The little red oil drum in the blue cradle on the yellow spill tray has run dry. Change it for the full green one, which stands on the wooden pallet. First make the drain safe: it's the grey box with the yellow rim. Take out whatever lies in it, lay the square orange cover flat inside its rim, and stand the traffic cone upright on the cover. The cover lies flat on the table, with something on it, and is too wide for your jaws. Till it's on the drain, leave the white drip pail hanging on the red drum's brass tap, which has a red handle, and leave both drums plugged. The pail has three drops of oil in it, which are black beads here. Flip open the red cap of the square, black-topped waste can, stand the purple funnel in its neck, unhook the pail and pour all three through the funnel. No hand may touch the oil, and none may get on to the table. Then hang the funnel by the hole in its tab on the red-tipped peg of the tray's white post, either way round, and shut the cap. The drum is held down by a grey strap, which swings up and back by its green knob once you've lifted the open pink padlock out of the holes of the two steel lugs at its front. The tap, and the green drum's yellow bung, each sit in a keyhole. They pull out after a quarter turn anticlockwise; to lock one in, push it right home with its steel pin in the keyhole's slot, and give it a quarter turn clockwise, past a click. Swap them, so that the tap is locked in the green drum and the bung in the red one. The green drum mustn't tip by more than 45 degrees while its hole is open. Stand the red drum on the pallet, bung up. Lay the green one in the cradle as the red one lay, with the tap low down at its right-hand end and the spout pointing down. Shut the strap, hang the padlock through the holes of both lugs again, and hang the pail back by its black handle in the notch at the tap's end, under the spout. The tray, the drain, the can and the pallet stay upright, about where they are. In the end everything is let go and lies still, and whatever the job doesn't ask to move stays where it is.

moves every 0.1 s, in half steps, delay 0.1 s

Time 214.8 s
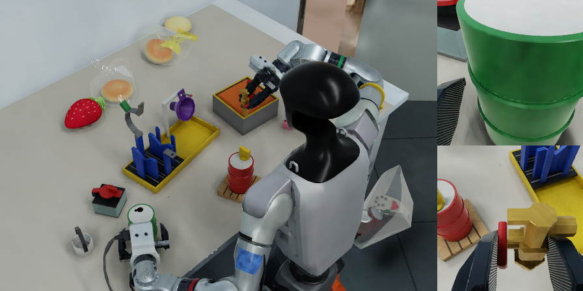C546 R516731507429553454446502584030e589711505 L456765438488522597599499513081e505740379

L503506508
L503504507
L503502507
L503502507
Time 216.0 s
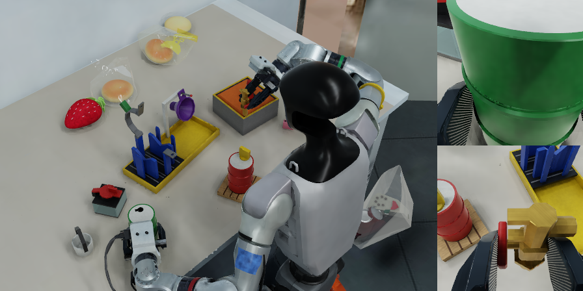C546 R516731507429553454446502584030e589711505 L456766439488522597599498513065e505741380

L500500500500500500488
L500500500500500500488
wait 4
L502484502
L503468505500502500490
R481498477500494500490 L512466514502510500490
R464496454500486500490 L515466524505514505490
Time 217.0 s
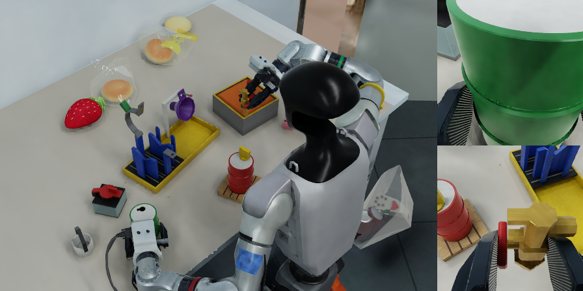C546 R516731506429553454446502584030e589711505 L458765439490524597599496511065e506740379

R458496443500482500490 L514476526505514505490
R458500441500482498490 L527482534504522503490
R454500439500480498490 L536486544502528500490
R456500441502480498490 L538488544502530502490
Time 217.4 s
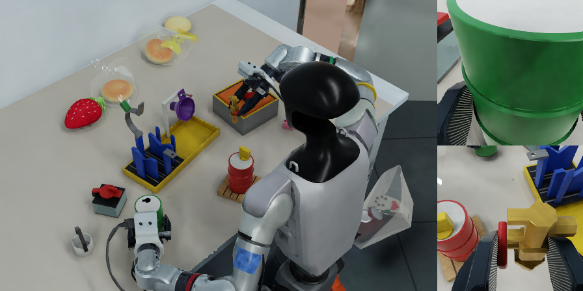C546 R508730497434552446438502578030e582712507 L461762444499522598600497501065e504739379

R456500445502482498490 L540490544502530502490
R454500443502482498490 L542492545502532502490
R456500445500482498490 L540492542502530500490
R456500445502484498490 L540492542500532500490
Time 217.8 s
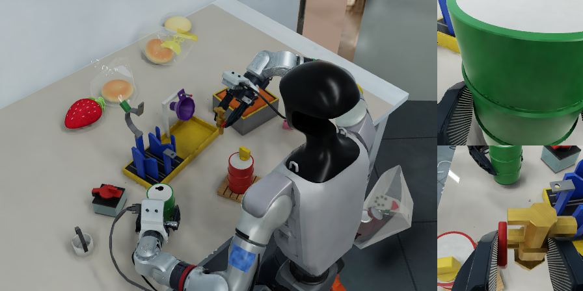C546 R500729486441551438428502570030e572712507 L468761452517521596598496483065e500740383

R454500443502482498490 L542494543500532500490
R456500445502482498490 L539494540500530502490
R457500449502484498490 L539496540500528500490
R460498454502484500490 L537496538500526500490
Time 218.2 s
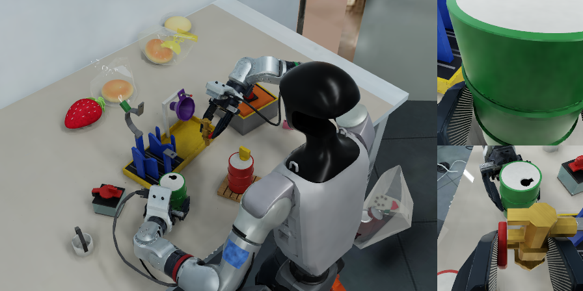C546 R491729475449552431421502561030e560712505 L476760460537521590593496463065e496741388

R462498454502484500490 L533496535502524500490
R469496465504488501490 L526496528502520500490
R483498481504494501490 L523494526502518500490
R495500493 L521494525502516500490
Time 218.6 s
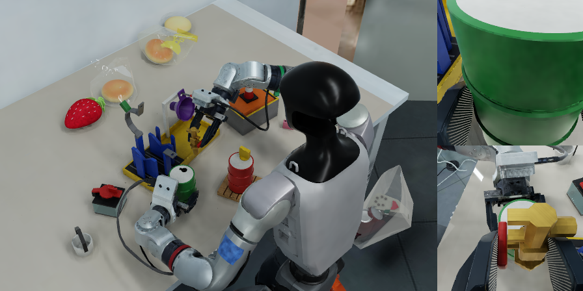C546 R486729469454552428417502555030e553711502 L481760464547521585588496452065e494741392

R499500496 L519494523502514500490
R499498496 L515494520502512500490
R501498496 L512494518502510500490
R501498496 L512492518502510500490
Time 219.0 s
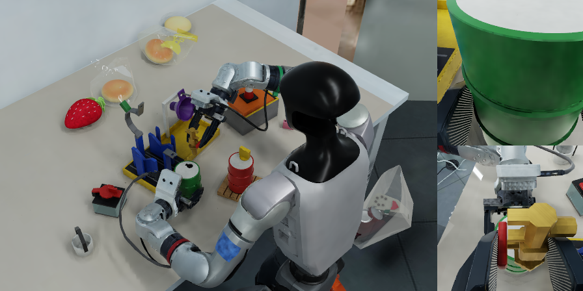C546 R486729468454552428417502555030e552711502 L484760467554521581584495445065e493742395

R501498496 L512492518504510501490
R499498496 L512492518504510501490
L508492515504506501490
L504490511
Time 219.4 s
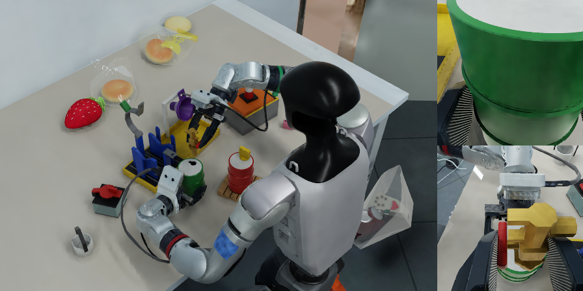C546 R486728468454553428416501554030e552711502 L486760469559521578581494441065e492742398

L501490508
L501490508
L501490508
L501490508
L499490506
L499492504
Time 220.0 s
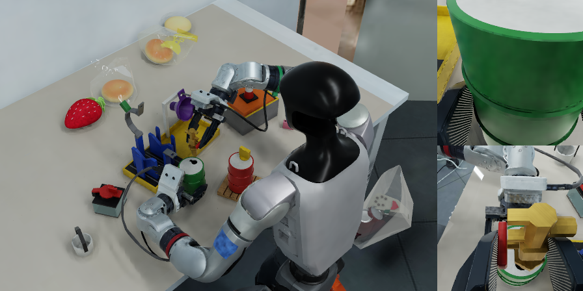C546 R486728468454553428416501554030e552711502 L486760470559521578580495441065e491742398

L500496502
hold
hold
hold
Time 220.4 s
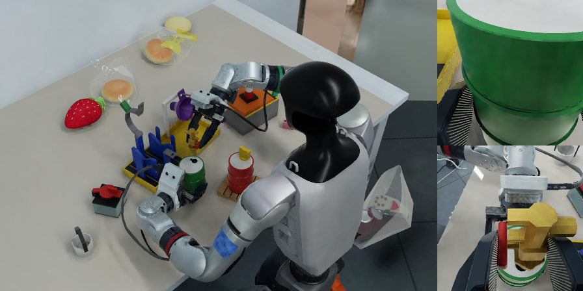C546 R486728468454553428416501554030e552711502 L486759470559520578580496440065e491742399

hold
R500516498494498499490
R501530496490496499490
R502536498492496499490
R502532500
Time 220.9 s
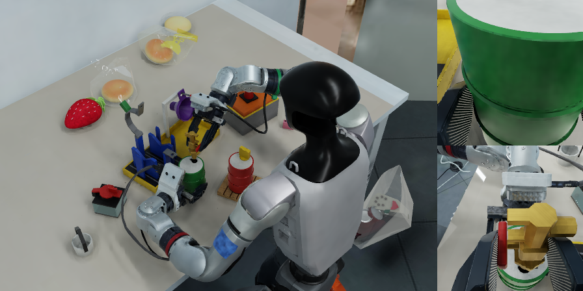C546 R485731467456550426415503553030e552713502 L486759470559520578580496440065e491742399

R502528500
R500526498
R500524500
R502522500
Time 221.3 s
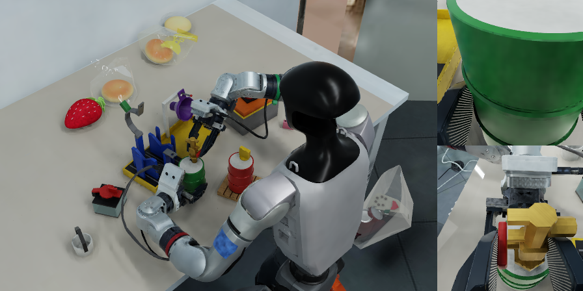C546 R486736467456550425415503552030e552716501 L486759470559520578580496440065e491742399

R502520500
R502520500
R500520498
R500514498
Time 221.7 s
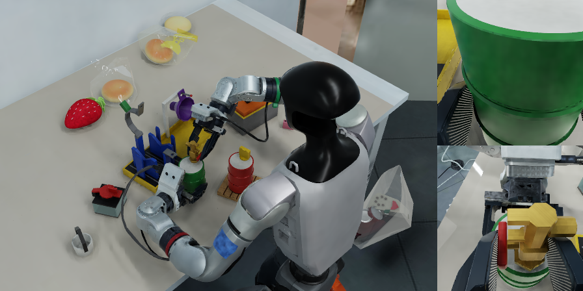C546 R486739467456550425415503552030e553717501 L486759470559520578580496440065e491742399

R502508498
R502504500
R502504500
R502506500
R502504500
R502504500
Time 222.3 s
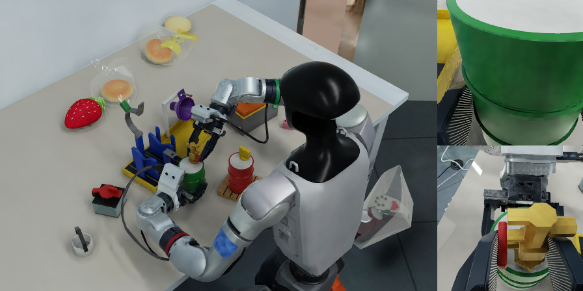C546 R486740467456550425415503552030e553718501 L486759470559520578580496440065e491742399

R502504500
R502504500
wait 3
R502506500
R502508500
R500508500500512500490 L500498500500484500490
R498506500500522500490 L502496502500470500490
R498502500500530498490 L502492502502460502490
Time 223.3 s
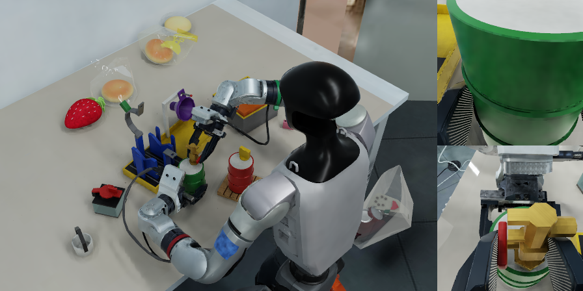C546 R486741467453549427417503555030e554719501 L487760470555521581583494445065e493743397

R496496501500532500490 L499486506504458503490
R498496502500532500490 L499486506504456503490
R498498502500532500490 L499488506504456503490
R498496502500530500490 L499488506503456505490
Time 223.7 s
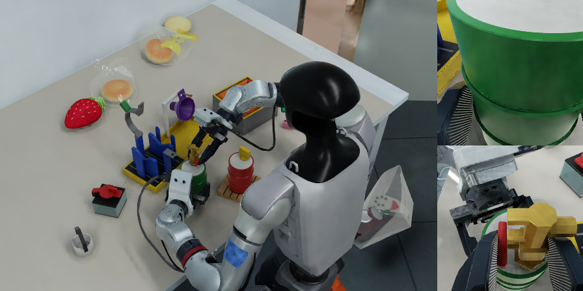C546 R485741467440550437429503570030e557721502 L487761470532522592595493469065e500744389

R498498502500530500490 L499488504503456507490
R498498502500530498490 L499490504503456507490
R498498502500532498490 L499490504503456507490
R500500502500532498490 L499492504501456506490
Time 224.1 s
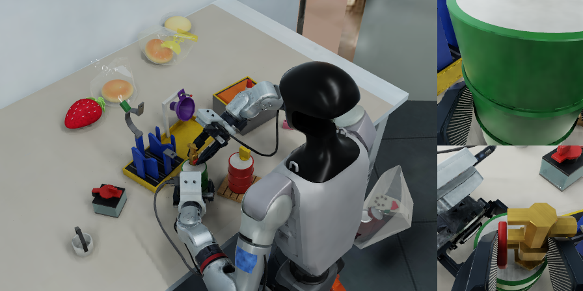C546 R484741468429549449443503582030e559725501 L487760470506523597600494495065e509746385

R502502500500530498490 L504494503501456504490
R502500500500530498490 L504494503501456504490
R502500500498528498490 L504492503501456504490
R504502499498518498490 L504494501499472506490
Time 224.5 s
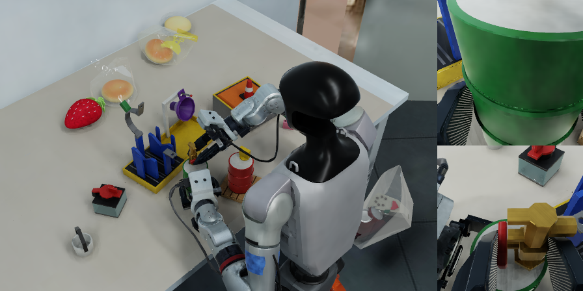C546 R483741468421550465461503592030e558729499 L487760471480523595597494522065e517748385

R504502499500506498490 L504494499499486506490
R505504497 L504494499501496506490
R503504494 L502496498
R503504496 L502496500
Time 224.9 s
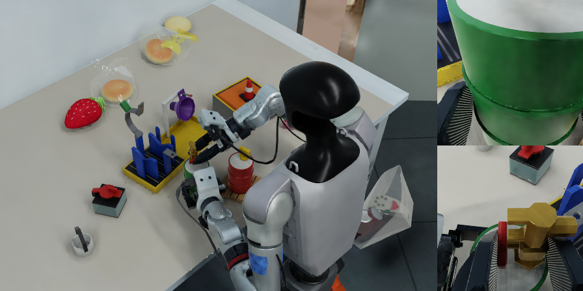C546 R483740468419550469466503594030e557731498 L487760471472523593595496530065e520749386

R503504496 L502496500
R503504496 L504496501
R503504496 L502496500
L502496500
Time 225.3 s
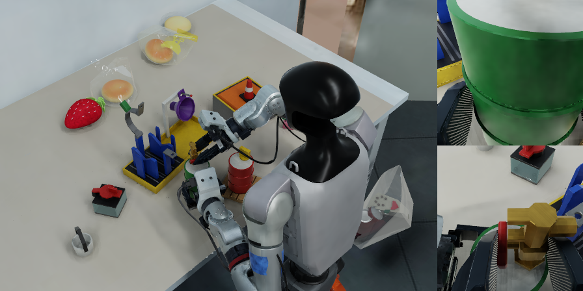C546 R484741468419550469466503594030e557731498 L487760471471523593595497531065e521749386

L502494502
L502496502
L502496502500500500519
L502496502500500500519
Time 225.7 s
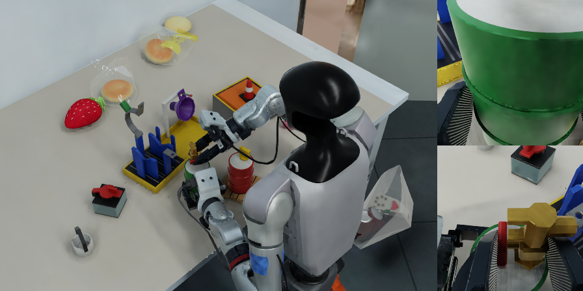C546 R484741468420551469465503594030e557731497 L487759471470522593595497531066e521749386

R498496500 L504506501498502498513
R486472502496502512490 L503532492489500494500
R488474502499502510490 L503526494491500495500
R492482503499502506490 L503516496492500497500
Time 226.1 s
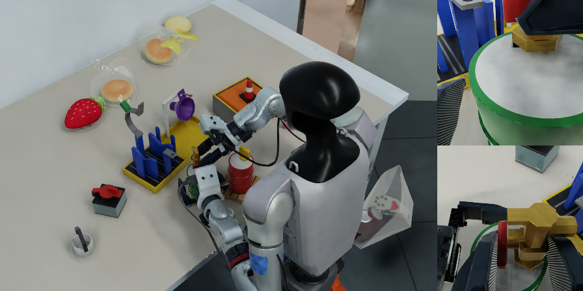C546 R485743467422553468465504593030e557731497 L487757472469519593595498532081e521749386

R495490503 L502510498
R498496502 L502504498
hold
hold
